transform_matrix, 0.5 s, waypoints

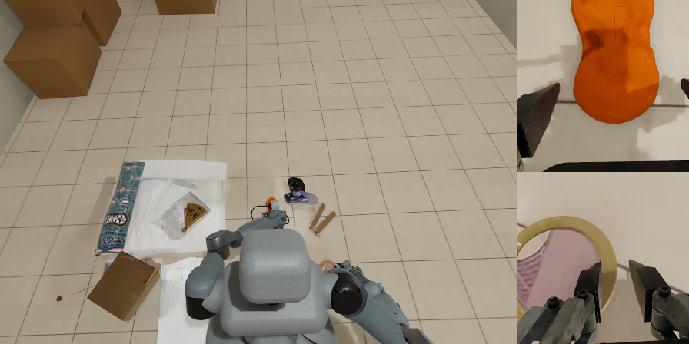R 203 -378 50, 57 30 -77, 47 -88 1, 25. L 530 -50 31, 45 2 -89, 5 -100 0, 96. Camera -99 22 1609, 51 1 -86, -3 -100 -3
right matrix: 0.677 0.470 0.566 0.203 0.366 -0.882 0.295 -0.378 0.638 0.007 -0.770 0.050; gripper: 0.025
left matrix: 0.892 0.052 0.449 0.530 0.048 -0.999 0.021 -0.050 0.449 0.003 -0.893 0.031; gripper: 0.096

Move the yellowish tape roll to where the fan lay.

right matrix: 0.675 0.470 0.568 0.206 0.363 -0.882 0.300 -0.377 0.642 0.004 -0.766 0.042; gripper: 0.024
left matrix: 0.895 0.053 0.443 0.528 0.047 -0.999 0.024 -0.048 0.444 -0.001 -0.896 0.016; gripper: 0.091
